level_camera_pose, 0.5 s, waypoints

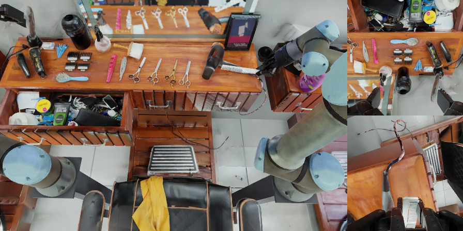R 410 825 629, -41 90 12, -33 -3 -94, 25. L -487 502 552, 2 88 48, -100 0 3, 88. Camera 925, 2 90 44, 100 -2 0
R602706407459590512467497406025 L378626388502588548400500503088

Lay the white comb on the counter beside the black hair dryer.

R598710405445583505490500401000
